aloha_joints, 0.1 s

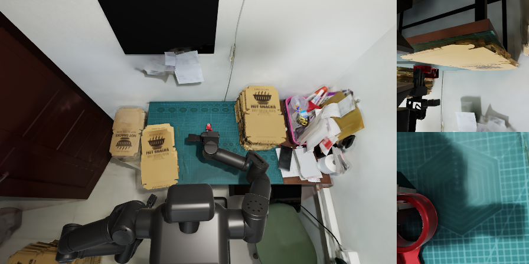R joints -48 -25 74 -99 41 73 88, 420 -94 41, 2 0 -100, 100 -9 2, 13. L joints 46 69 -56 -123 130 -46 -63, 100 237 68, 91 -39 -13, 13 -4 99, 40. Camera 65 -36 1237, 36 1 -93, 0 -100 -1
[0.803, 1.205, -0.984, -2.138, 2.266, -0.807, -1.102, 0.38, -0.830, -0.429, 1.284, -1.730, 0.717, 1.281, 1.533, 0.12]

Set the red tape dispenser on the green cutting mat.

[0.803, 1.205, -0.984, -2.138, 2.266, -0.807, -1.102, 0.38, -0.826, -0.424, 1.281, -1.725, 0.715, 1.276, 1.528, 0.00]
